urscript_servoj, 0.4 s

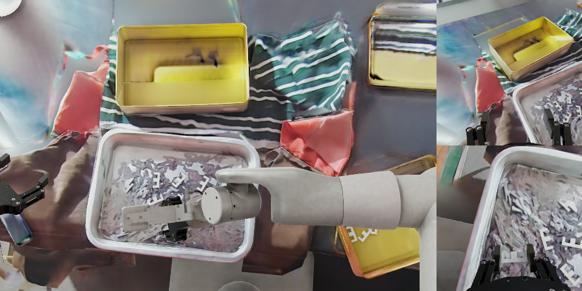R joints 65 7 -97 -100 51 50 15, 208 202 66, -14 53 -84, 97 25 0, 34. L joints 50 32 -76 -125 -32 45 -68, 265 422 276, 76 -33 -56, -39 -92 1, 71. Camera 186 86 1000, 21 2 -98, 8 -100 0
servoj([1.1339, 0.1294, -1.6864, -1.7506, 0.8944, 0.8764, 0.2595]) # right
rq_move(132) # right
servoj([0.8747, 0.5615, -1.3253, -2.1839, -0.5622, 0.7864, -1.1904]) # left
rq_move(0) # left

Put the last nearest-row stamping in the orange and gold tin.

servoj([1.1897, 0.3339, -1.7303, -1.9155, 0.8615, 0.8349, 0.3174]) # right
rq_move(138) # right
